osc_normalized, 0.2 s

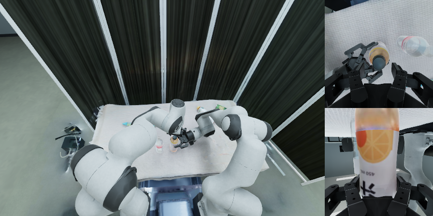R 371 -12 129, -41 91 0, -91 -41 0, 56. L 374 -18 244, 0 0 -100, 18 98 0, 52. Camera -109 43 1116, 64 3 -77, 2 -100 -2

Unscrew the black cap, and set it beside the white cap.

[0.003, -0.003, -0.008, 0.000, 0.000, 0.000, 0.59, -0.001, 0.002, -0.099, 0.000, 0.000, 0.000, -0.13]
